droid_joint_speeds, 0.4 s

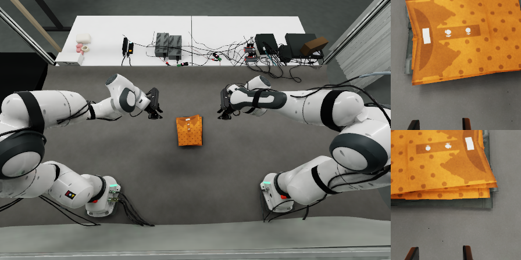R joints 34 2 -1 -139 45 148 -92, 415 -182 181, -1 45 -89, 100 -1 -2, 40. L joints -30 0 -3 -139 -43 146 92, 418 188 188, -2 -45 -89, -100 0 2, 40. Camera -63 -5 1060, 39 -2 -92, -2 -100 2

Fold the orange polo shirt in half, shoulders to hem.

[-0.01, 0.00, 0.01, 0.00, 0.00, 0.00, 0.00, 0.55, 0.02, 0.00, -0.02, 0.01, 0.01, 0.00, -0.02, 0.55]
